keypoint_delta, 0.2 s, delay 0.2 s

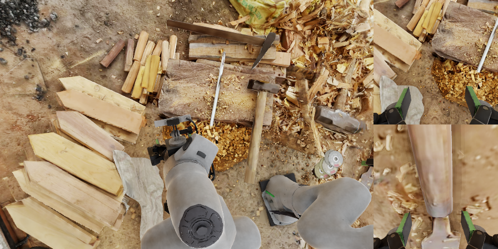R 998 1023 -104, -2 100 0, 91 1 -42, 80. L 20 654 21, -10 90 43, 97 -1 24, 88. Camera 1031, 9 99 9, 100 -9 0

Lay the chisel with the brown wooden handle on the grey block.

R506497497506502499498500502
